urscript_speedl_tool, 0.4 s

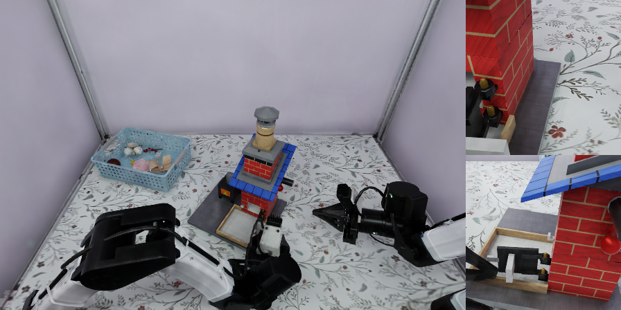R 210 549 429, -90 20 38, 36 -13 93, 0. L 100 625 411, 28 25 92, 96 0 -29, 48. Camera 678, 0 64 77, 100 1 0

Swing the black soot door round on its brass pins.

speedl(in_tool([0.000, 0.000, 0.000, 0.00, 0.00, 0.00]), a=5) # right
rq_move(255) # right
speedl(in_tool([0.008, -0.033, -0.006, -0.02, 0.02, -0.05]), a=5) # left
rq_move(124) # left
